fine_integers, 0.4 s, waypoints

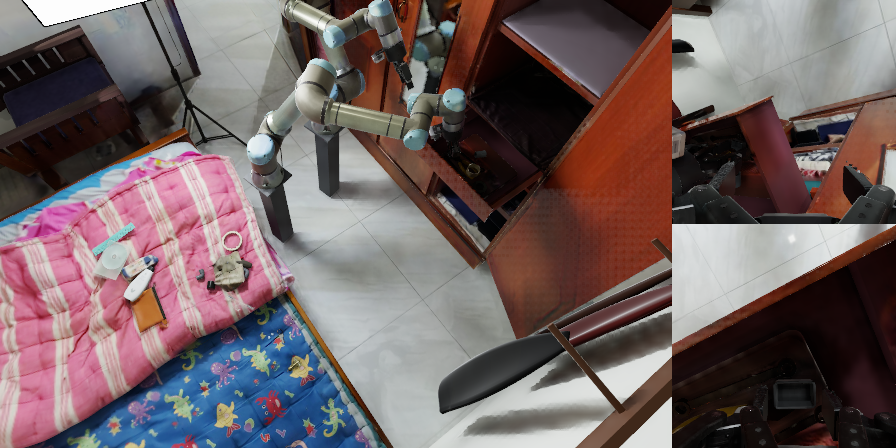R 635 258 484, 14 15 -98, -75 66 0, 47. L 366 286 639, 58 -4 -82, -67 55 -50, 88. Camera 976 -817 1888, -30 33 -89, 75 66 -1
63468,25817,48350,-12178,26866,1242,4733,36640,28552,63908,-12140,22814,-4377,8760

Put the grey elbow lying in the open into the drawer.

61302,22072,57432,-11756,26937,1266,4735,36639,28553,63917,-12141,22816,-4374,8743
